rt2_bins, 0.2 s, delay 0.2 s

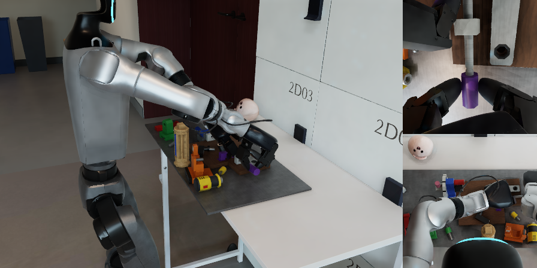R 358 -161 34, -19 0 -98, 98 4 -19, 18, tips -14 73 126, -15 100 124, -50 44 59. L 337 -54 28, 27 4 -96, 9 -100 -1, 12, tips 7 74 121, 9 93 127, 46 41 54. Camera -90 -920 514, 34 85 -40, 93 -37 1

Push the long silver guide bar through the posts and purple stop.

0 128 132 128 128 120 128 255 128 128 128 128 128 128 128 128 128 128 128 128 127 128 125 255 128 128 128 128 128 128 128 128 128
